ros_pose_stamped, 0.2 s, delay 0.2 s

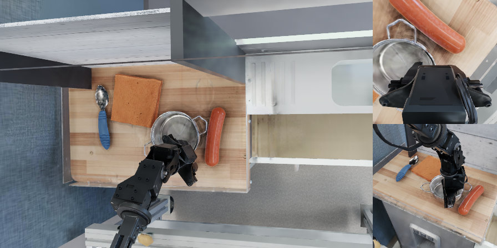R 255 -35 28, 0 -1 -100, -88 -48 0, 37. Camera 344 -257 719, -4 30 -95, -3 -95 -30
pose: {position: {x: 0.2547, y: -0.0351, z: 0.0280}, orientation: {x: 0.860, y: -0.510, z: 0.002, w: 0.004}}
gripper: {position: 0.0368}

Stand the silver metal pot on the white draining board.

pose: {position: {x: 0.2537, y: -0.0351, z: 0.0204}, orientation: {x: 0.860, y: -0.511, z: -0.003, w: 0.005}}
gripper: {position: 0.0000}
